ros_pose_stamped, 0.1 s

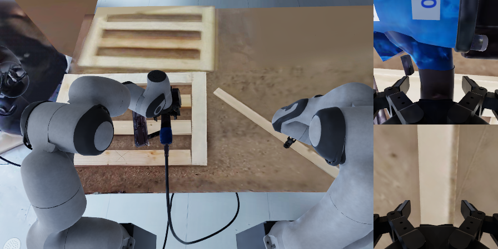R 424 -450 19, 0 0 -100, 73 -68 0, 80. L 543 144 41, 1 0 -100, 6 -100 0, 84. Camera -43 25 1069, 47 1 -88, -1 -100 -2
right_pose: {position: {x: 0.4243, y: -0.4502, z: 0.0191}, orientation: {x: -0.916, y: -0.401, z: -0.001, w: 0.000}}
right_gripper: {position: 0.0800}
left_pose: {position: {x: 0.5430, y: 0.1439, z: 0.0406}, orientation: {x: 1.000, y: 0.028, z: 0.004, w: 0.000}}
left_gripper: {position: 0.0838}

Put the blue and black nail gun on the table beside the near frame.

left_pose: {position: {x: 0.5438, y: 0.1437, z: 0.0403}, orientation: {x: 0.999, y: 0.033, z: 0.001, w: 0.003}}
left_gripper: {position: 0.0423}
